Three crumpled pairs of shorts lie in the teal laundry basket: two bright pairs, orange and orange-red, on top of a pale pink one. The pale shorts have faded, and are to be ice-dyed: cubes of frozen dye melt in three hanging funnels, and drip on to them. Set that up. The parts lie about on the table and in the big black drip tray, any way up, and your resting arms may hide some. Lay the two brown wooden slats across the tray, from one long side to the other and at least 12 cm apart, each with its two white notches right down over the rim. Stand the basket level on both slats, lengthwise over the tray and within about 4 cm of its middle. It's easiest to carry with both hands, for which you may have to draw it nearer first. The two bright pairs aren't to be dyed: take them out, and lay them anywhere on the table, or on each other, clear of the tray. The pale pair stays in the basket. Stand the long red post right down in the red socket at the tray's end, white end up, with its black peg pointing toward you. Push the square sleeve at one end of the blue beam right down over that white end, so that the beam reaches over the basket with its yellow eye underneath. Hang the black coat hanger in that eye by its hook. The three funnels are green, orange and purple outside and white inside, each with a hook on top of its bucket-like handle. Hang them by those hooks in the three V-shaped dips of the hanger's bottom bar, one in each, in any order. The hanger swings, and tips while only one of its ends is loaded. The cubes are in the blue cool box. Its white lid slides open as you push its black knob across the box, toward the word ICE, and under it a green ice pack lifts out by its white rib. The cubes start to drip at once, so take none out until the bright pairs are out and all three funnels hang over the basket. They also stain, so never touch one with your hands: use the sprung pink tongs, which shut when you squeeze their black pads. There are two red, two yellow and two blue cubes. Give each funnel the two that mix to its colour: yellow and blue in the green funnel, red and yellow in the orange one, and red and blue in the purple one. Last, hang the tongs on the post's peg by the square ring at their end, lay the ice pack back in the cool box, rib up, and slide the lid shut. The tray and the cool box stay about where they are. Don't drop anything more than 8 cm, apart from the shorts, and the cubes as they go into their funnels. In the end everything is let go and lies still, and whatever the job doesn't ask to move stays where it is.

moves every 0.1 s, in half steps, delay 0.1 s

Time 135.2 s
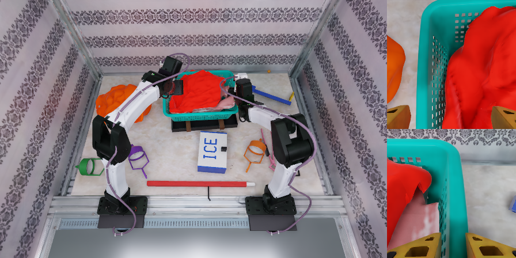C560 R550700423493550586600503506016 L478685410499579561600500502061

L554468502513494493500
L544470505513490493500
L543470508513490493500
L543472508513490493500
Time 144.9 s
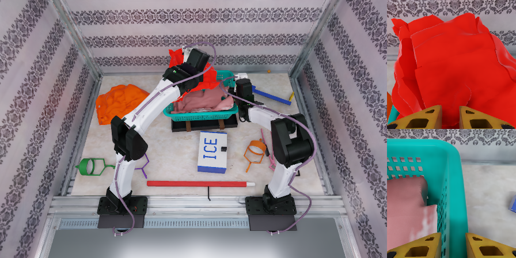C560 R550700423494550586600503506016 L496661417494553585600505504011

L491350463541496490490
L488372466534496488490
L487388469529496487490
L487402471526496489490
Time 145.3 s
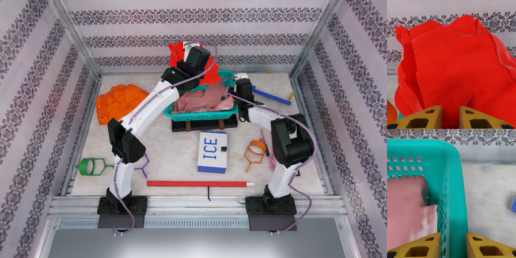C560 R550700423494550586600503506016 L497653416494545589600506504011

L489410470521496488490
L489414470521496488490
L489416470519496489490
L490420472519498487490
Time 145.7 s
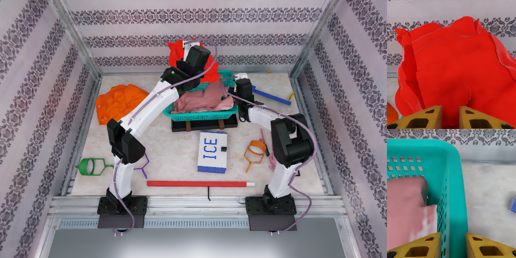C560 R550700423494550586600503506016 L497650416494542591600505505011

L488432477515498488490
L489454487510498492490
L495484498
L503510503
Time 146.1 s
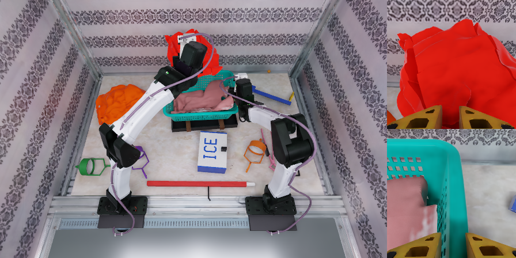C560 R550700423494550586600503506016 L495639412494534594600499506011

L506520504
L506520504
L506518504
L506518504
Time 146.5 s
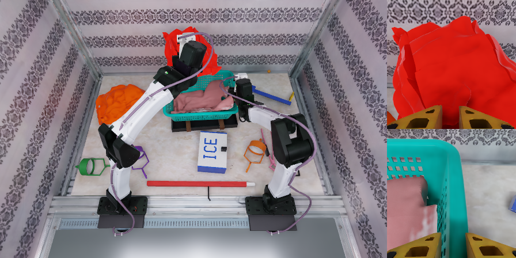C560 R550700423494550586600503506016 L495639412494534594600499506011

L506518504
L506518504
L506518504
L506516504
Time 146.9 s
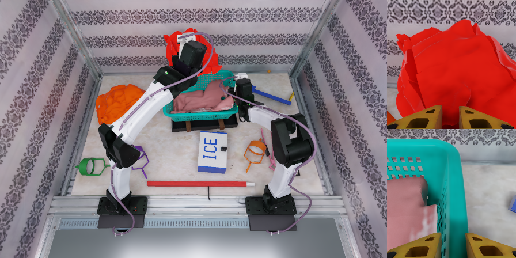C560 R550700423494550586600503506016 L495639412494534594600499506011

L506516504
L506516504
L505512502
L502504499
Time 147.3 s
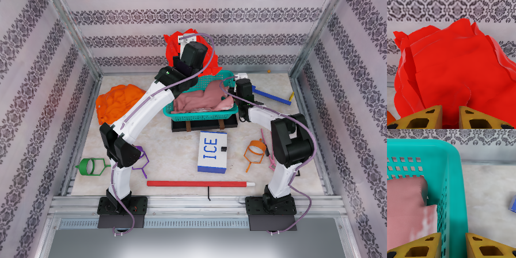C560 R550700423494550586600503506016 L495640413494535593600500506011

hold
hold
hold
hold
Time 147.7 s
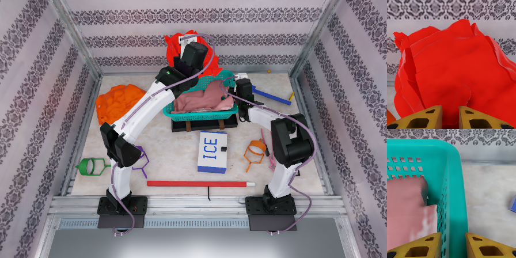C560 R550700423494550586600503506016 L496641413495536593600500506011

L497496499
L497496499
L500496500
L500496500
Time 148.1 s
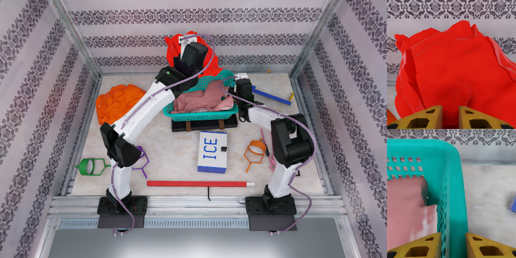C560 R550700423494550586600503506016 L496641413495536593600501506011

L498496501
L500496500
L500496500
L500496500
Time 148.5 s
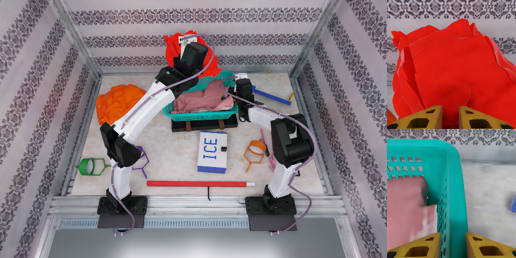C560 R550700423494550586600503506016 L496641413495536593600501506011

L500496500
L500496500
L500496500
L500496500
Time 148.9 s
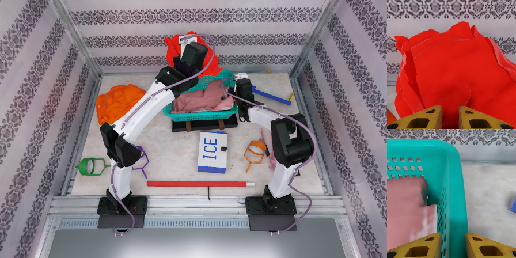C560 R550700423494550586600503506016 L496641413495536593600501506011

L500496500
L500496500
L500496500
hold
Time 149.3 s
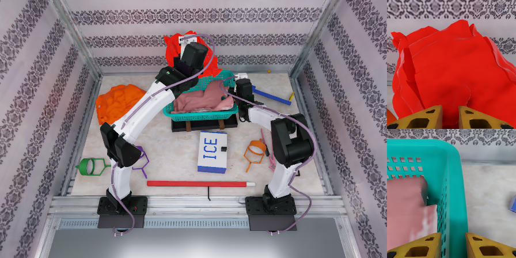C560 R550700423494550586600503506016 L496641413495536593600501506011

L500496500
hold
hold
hold
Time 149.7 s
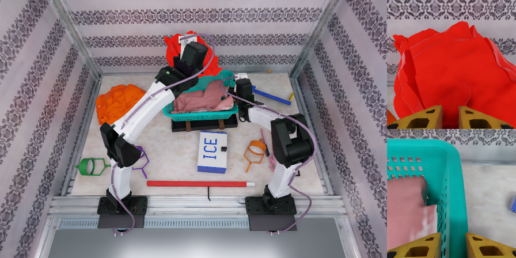C560 R550700423494550586600503506016 L496641413495536593600500506010

hold
hold
hold
hold
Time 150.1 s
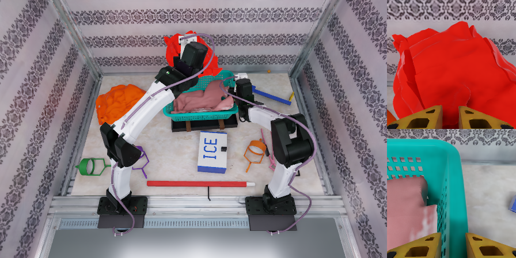C560 R550700423494550586600503506016 L496641413495536593600500506010

hold
hold
hold
hold
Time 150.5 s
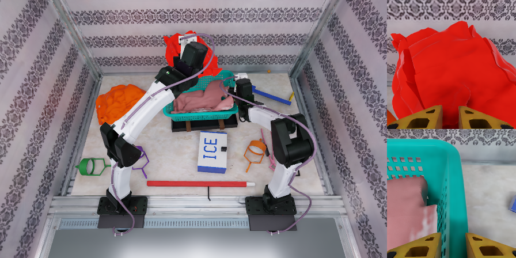C560 R550700423494550586600503506016 L496641413495536593600500506010

hold
hold
hold
hold
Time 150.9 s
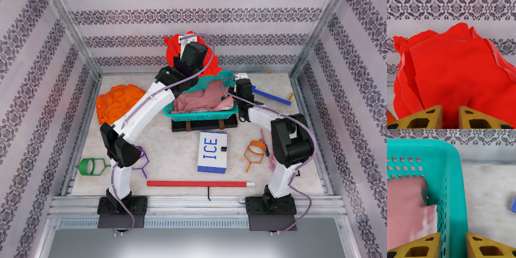C560 R550700423494550586600503506016 L496641413495536593600500506010

hold
hold
hold
hold
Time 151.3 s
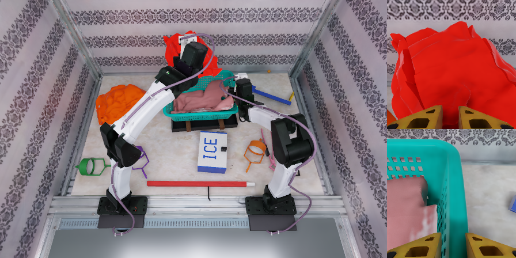C560 R550700423494550586600503506016 L496641413495536593600500506010

hold
hold
hold
hold
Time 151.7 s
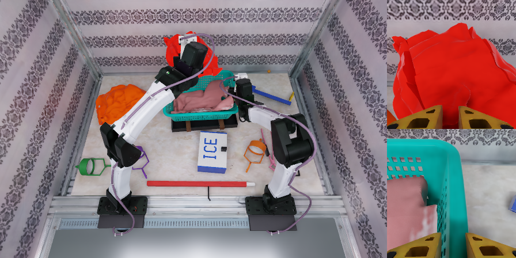C560 R550700423494550586600503506016 L496641413495536593600500506010

hold
hold
hold
hold
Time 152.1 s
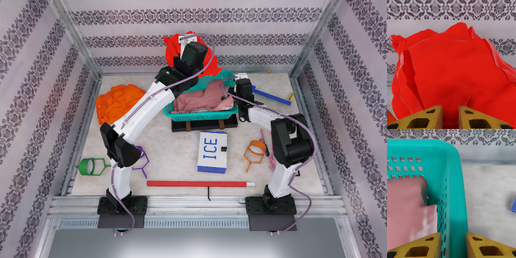C560 R550700423494550586600503506016 L496641413495536593600500506010

hold
hold
hold
hold
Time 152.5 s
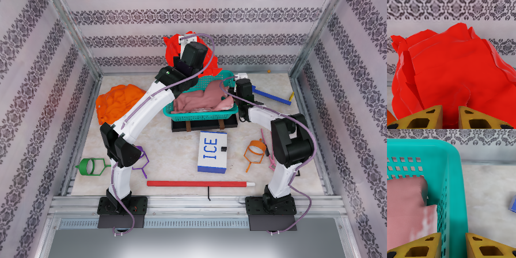C560 R550700423494550586600503506016 L496641413495536593600500506010

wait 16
L485506501496506501491
L471510502492512501491
L445516500488514502491
L415510499485510501491
L404484492491508499491
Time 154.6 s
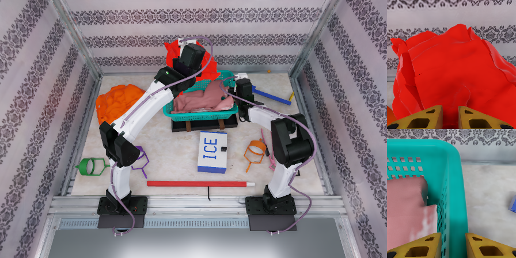C560 R550700423494550586600503506016 L493648414497543590600503502010

L402466486496506495491
L402472482494508496491
L409484482493508498491
L409494483489508500491
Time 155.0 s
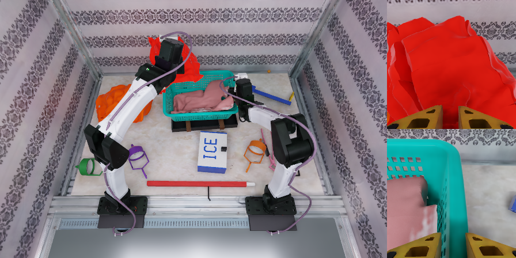C560 R550700423494550586600503506016 L475646416497546589600502502010

L412502485487510500491
L417502483487510500491
L412500480489510500491
L412496478489510500491
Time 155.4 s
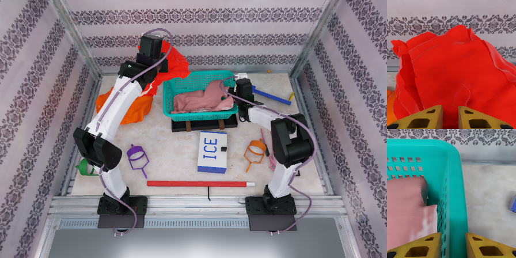C560 R550700423494550586600503506016 L463648417497552586600502502010

L415494477489510500491
L418494478490510497491
L420494478490510497491
L425490476490512497491
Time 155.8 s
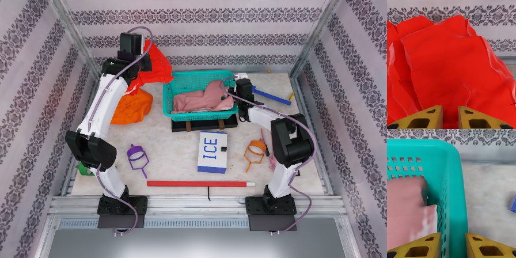C560 R550700423494550586600503506016 L446650418496558581600502503010

L424486476490512497491
L424480476493512498491
L428476481495510498491
L427486486495510498491
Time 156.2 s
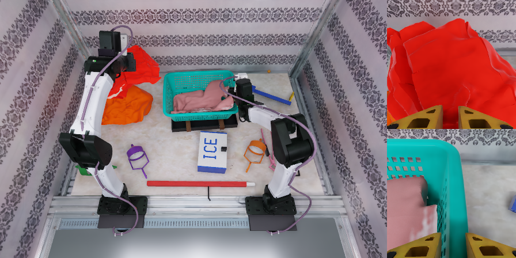C560 R550700423494550586600503506016 L431650417496562578600502504010

L428496489490510497491
L430508495488512496491
L430514506490510497491
L432514511493510498491
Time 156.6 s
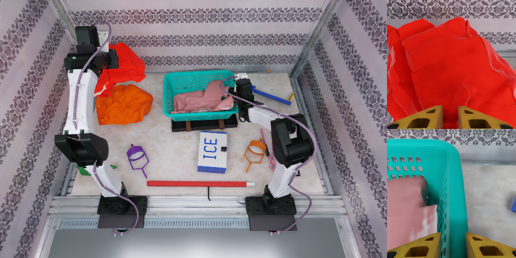C560 R550700423494550586600503506016 L418648417495563577600502505010

L437510514496510499491
L438516518499508498491
L439530520500504500491
L447536519500502500491
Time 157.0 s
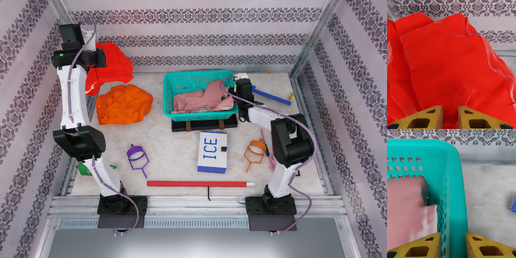C560 R550700423494550586600503506016 L405650420493565576600503506010

L464558519497504499491
L481580519494504496491
L491590516494504494491
L497584510494506494491
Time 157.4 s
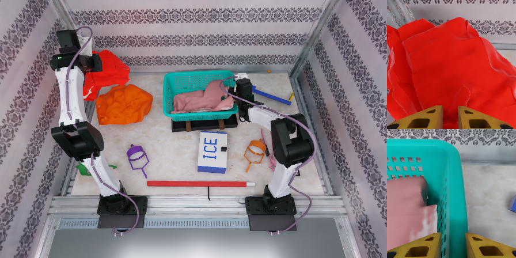C560 R550700423494550586600503506016 L399662421492571570600503508010

L499574509498506494491
L500558506501506496491
L502556506501506497491
L502552506503506497491
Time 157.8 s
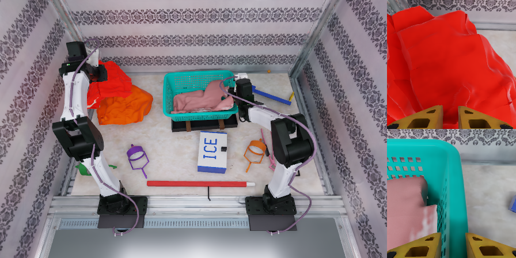C560 R550700423494550586600503506016 L399675421493575566600502508010

L502556506503506497491
L504560505501506497491
L504562505501506497492
L504564505501506497492
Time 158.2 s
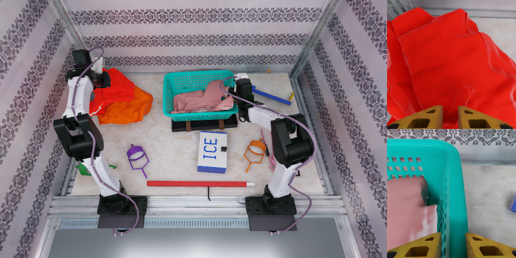C560 R550700423494550586600503506016 L399685421494577564600502508010

L505552502
L505552502
L506560500499504496492
L508570493494504496492
